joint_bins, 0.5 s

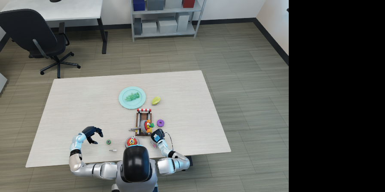R joints -18 -49 55 0 -79 32 -9, 280 -171 11, 13 -12 -98, 74 68 1, 25, tips -54 66 112, -51 98 120, -62 49 36. L joints -19 71 -18 29 -18 -38 -33, 240 262 147, -34 -47 -81, 82 -57 -2, 42, tips 4 56 125, 4 107 131, 42 42 54. Camera -154 -32 1215, 56 -3 -83, -7 -100 -1

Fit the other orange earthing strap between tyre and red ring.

130 106 121 90 134 126 144 27 128 128 128 128 128 128 128 128 128 128 128 128 128 128 128 128 128 128 128 128 128 128 128 128 128 128
